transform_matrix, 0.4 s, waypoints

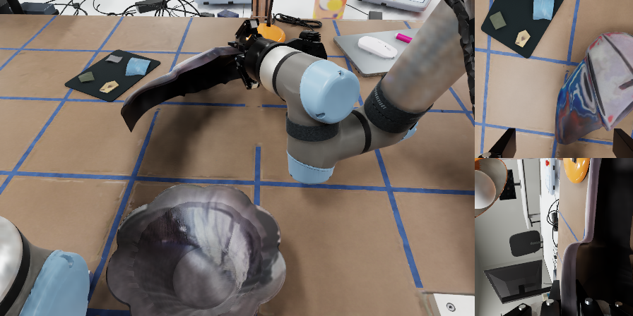R 550 57 150, 83 49 -25, -26 -5 -96, 13. L 503 259 327, -3 2 -100, 14 -99 -3, 88. Camera -68 11 481, 68 5 -73, 6 -100 -1
right matrix: 0.487 -0.258 0.835 0.550 -0.870 -0.052 0.491 0.057 -0.083 -0.965 -0.250 0.150; gripper: 0.013
left matrix: 0.989 0.142 -0.031 0.503 0.143 -0.989 0.023 0.259 -0.027 -0.027 -0.999 0.327; gripper: 0.088

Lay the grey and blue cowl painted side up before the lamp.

right matrix: 0.487 -0.259 0.834 0.550 -0.870 -0.055 0.491 0.056 -0.081 -0.964 -0.252 0.147; gripper: 0.005
